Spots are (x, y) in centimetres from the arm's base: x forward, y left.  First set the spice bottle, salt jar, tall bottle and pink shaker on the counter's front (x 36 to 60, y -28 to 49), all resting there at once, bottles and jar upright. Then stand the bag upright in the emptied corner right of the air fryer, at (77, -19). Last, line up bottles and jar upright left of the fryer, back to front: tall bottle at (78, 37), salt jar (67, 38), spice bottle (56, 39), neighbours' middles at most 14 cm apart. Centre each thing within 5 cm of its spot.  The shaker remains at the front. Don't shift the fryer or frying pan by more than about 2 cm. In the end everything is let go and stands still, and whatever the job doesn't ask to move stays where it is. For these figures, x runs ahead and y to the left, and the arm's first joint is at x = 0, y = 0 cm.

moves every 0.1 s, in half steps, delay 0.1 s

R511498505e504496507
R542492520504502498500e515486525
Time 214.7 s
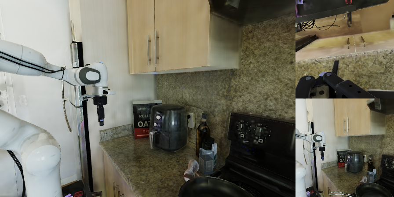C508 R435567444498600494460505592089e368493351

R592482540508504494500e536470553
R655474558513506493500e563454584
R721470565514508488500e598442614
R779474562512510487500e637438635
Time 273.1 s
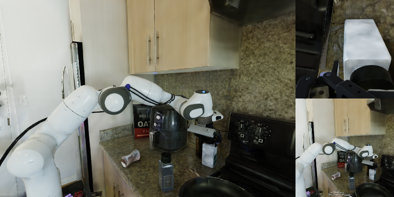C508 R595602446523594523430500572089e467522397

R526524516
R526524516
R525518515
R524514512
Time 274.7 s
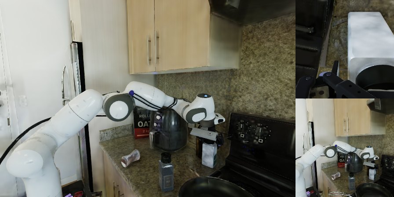C508 R600606449525594525429500571089e470528397

R494502497
R494502497
R494502497
R494502497
R494502497
R494500497
R496500499
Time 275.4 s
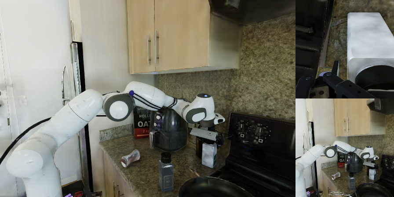C508 R600606449525594525429500570089e470528397

R496500499
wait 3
R496500499500500500460
R497500500500500500460
R499498499500500500460
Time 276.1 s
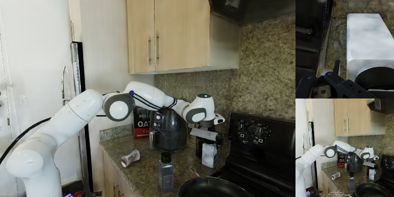C508 R599607449524594525429500570081e470528397

R499498499500500500460
R499498499500500500460
R499498499500500500460
R499496499500500500460
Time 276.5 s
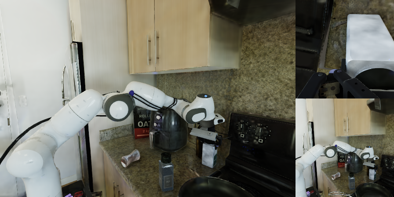C508 R599607449524594524429500570069e470528397

R499496499
R499496499
R499496499
R500486500
R500478500
R497460497
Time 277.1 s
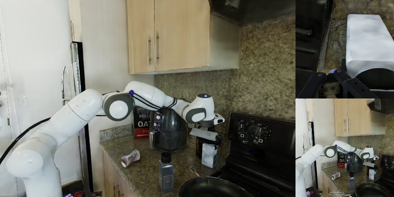C508 R599607449524594524429500570069e470527397

R493440493
R477432478501504499490
R458432463501508499490
R438446450501510499490
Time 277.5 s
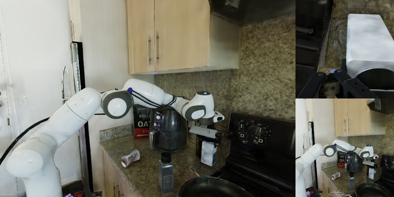C508 R597602447523594524429500570069e468524396

R425460440500512497490
R423472441501512496490
R415478447503512494490
R411480455503512494490
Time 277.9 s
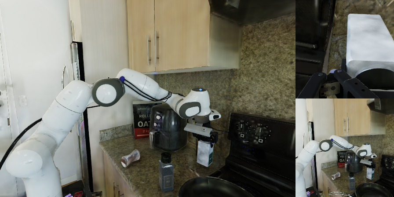C508 R587599439523595522432500573069e460511393

R408480458505512494490
R431478471505510494490
R430474484505510494490
R428470495507512493490
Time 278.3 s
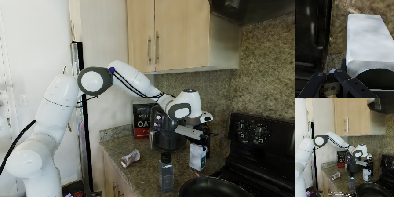C508 R574600433523595520434500575069e450501390

R419468504505512491490
R438468510505510491490
R434466512505510491490
R432466511505510491490
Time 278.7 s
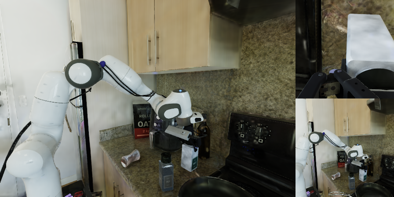C508 R562600432523595520437499578069e441494388

R424468508505510491490
R442468506504508490490
R439468506504508490490
R436468503504510490490
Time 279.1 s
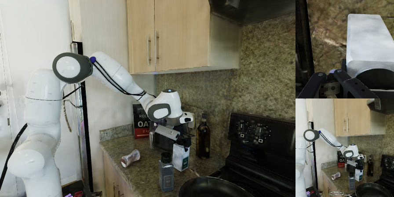C508 R550599432523595520439499579069e432490386

R429470502504510490490
R445470503502510489490
R442470503502508489490
R439468506502510489490
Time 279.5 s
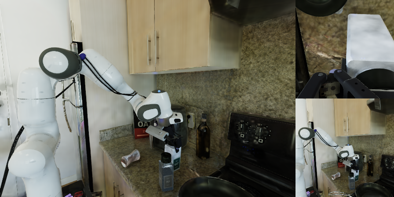C508 R537600431524595518442499581069e423486383

R431470506504510490490
R448468509505508489490
R446464507505508489490
R442462506505508489490
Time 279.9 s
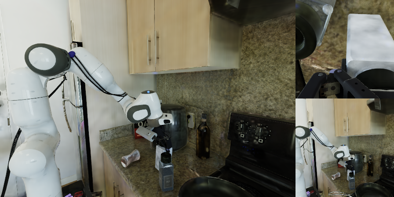C508 R525601431524595517445499583069e414484381

R434462506505510489490
R451460509505508489490
R448462509504508487490
R449462507504508487490
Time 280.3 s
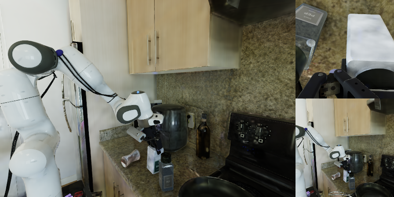C508 R513601430524596516447499585069e404482377

R451466506505508489490
R461476507505508489490
R476484508505506489490
R490490513507506487490
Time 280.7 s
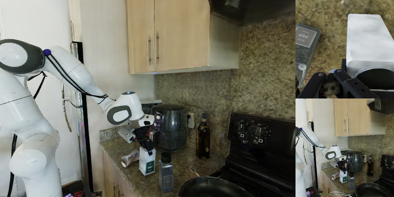C508 R502602429525596515450500586069e396482375

R506484517507504487490
R518484519505502489490
R526482522507502490490
R530482523507502490490
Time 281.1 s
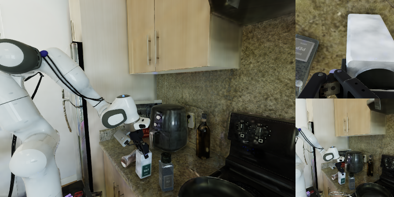C508 R498606427526596515450500587069e393483374

R532486525507502490490
R533488526507502490490
R535492527507502490490
R533496526505502491490
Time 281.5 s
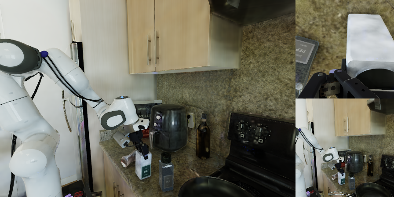C508 R498607427527595515450501587069e393483374

R532496527505502494490
R530494526505502494490
R529494525504502496490
R529494525504502496490
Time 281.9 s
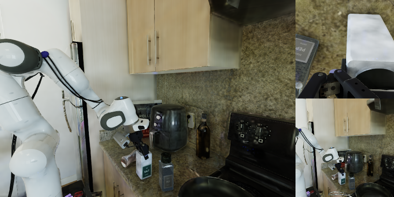C508 R498607427528595515450501587069e394483374

R529494525504502496490
R528494523
R523494519
R516494512
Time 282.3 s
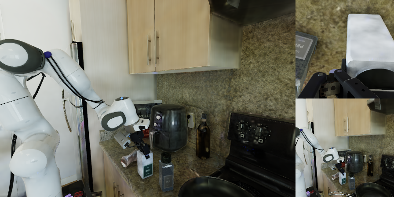C508 R500607429530594516451500587069e395482375

R510494507
R503494503
R499494499
R497494497
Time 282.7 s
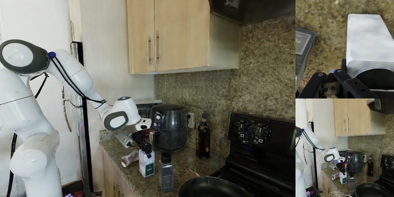C508 R502607431530594517451500587069e398482376

R497494497
R497494497
R497494497
R497494497
R497494497
R497494497
R497494497
R497494497500500500520
R496496496500500500520
R496498496500500500520
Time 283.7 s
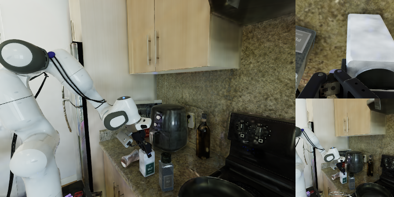C508 R502606431531594517451500587073e397482376

R493504496499500501512
R483486489
R473462485
R477436489
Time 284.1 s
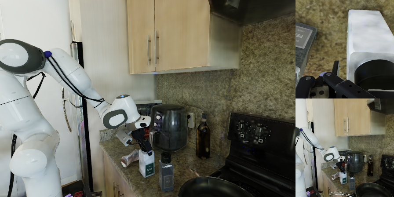C508 R502603431532593517451500587089e394483374

R483418495500500500500
R509422514503500497500
R533432532504500496500
R557454545503500497500
